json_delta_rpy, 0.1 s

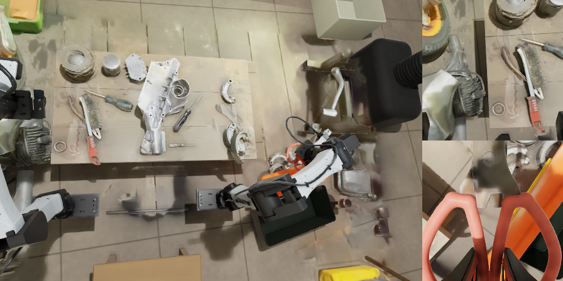R 145 -548 412, 13 -15 -98, -71 -70 1, 22. L 275 322 561, 45 1 -89, -2 -100 -2, 98. Camera 28 21 1278, 19 -25 -95, -4 -97 24

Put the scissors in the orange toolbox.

{"right": {"position": {"x": -25.5, "y": -12.5, "z": -6.5}, "rotation": {"roll": 0.0, "pitch": -0.2, "yaw": -3.2}, "grip": 0.00}, "left": {"position": {"x": -1.0, "y": -9.0, "z": -11.0}, "rotation": {"roll": -0.7, "pitch": 1.3, "yaw": 1.0}, "grip": 0.88}}
